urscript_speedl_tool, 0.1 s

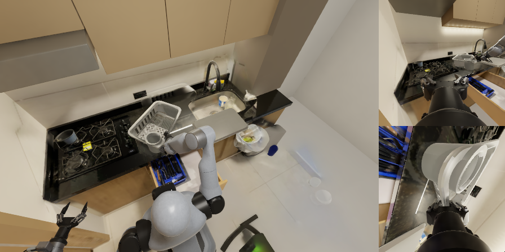R -180 1093 769, -24 55 80, -62 -72 32, 24. L -594 950 207, -4 26 96, 100 3 3, 90. Camera 1185, 0 80 61, 100 0 0

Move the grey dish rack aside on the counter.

speedl(in_tool([0.005, 0.000, 0.001, -0.04, 0.01, 0.01]), a=5) # right
rq_move(255) # right
speedl(in_tool([0.000, 0.000, 0.000, 0.00, 0.00, 0.00]), a=5) # left
rq_move(0) # left
